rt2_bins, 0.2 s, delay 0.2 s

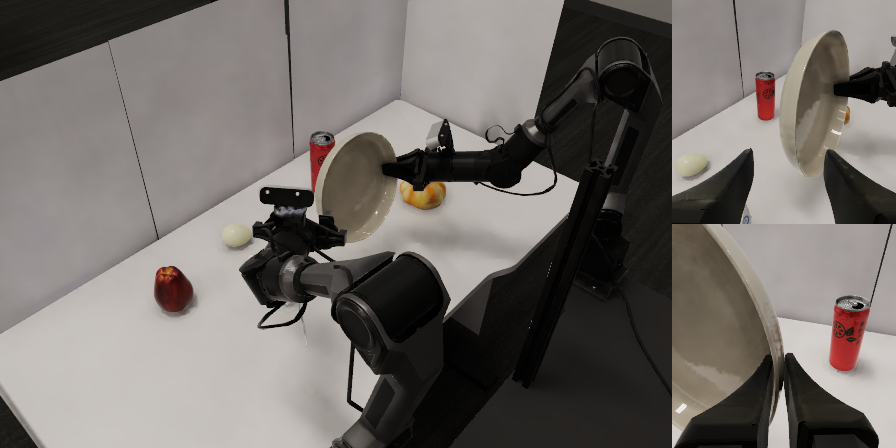R 349 -119 195, 86 47 -22, 45 -88 -11, 7. L 312 124 245, 51 -80 -32, -83 -55 6, 50. Camera -243 617 909, 52 -52 -68, -71 -71 0

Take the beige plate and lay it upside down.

0 128 128 128 128 128 128 255 128 128 128 128 128 128 129
